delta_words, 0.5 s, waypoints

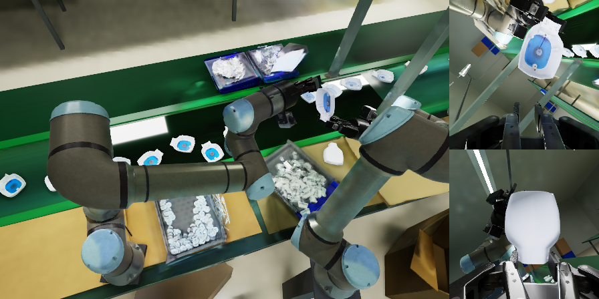R 352 704 573, -94 -34 -3, -19 46 86, 45. L 272 547 602, 78 16 61, -54 67 51, 24. Camera 1065, 1 84 54, 100 -1 0

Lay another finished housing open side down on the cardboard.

R right 108 down 121 near 13 tipaway 31 ccw 10 tipright 19 close 40 L right 0 tipaway 0 close 1
